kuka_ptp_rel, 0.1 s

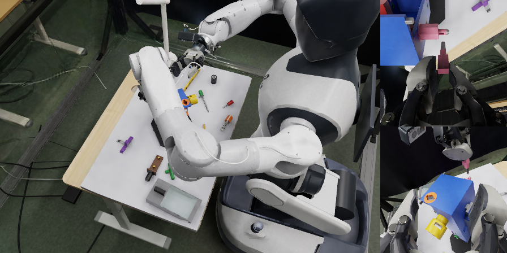R joints 5 -34 -17 -107 14 -30 5, 426 -2 335, 18 98 -8, 93 -19 -30, 69. L joints -15 -56 6 -84 164 -2 80, 485 123 304, 12 -15 -98, 71 70 -2, 13. Camera 110 743 1244, 19 -51 -84, -94 -35 0

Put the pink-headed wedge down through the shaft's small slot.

R: GRIP(69.6)
L: PTP_REL {A1 -2.42, A2 -0.32, A3 3.52, A4 -0.39, A5 -1.92, A6 0.25, A7 -2.01}
L: GRIP(0.0)
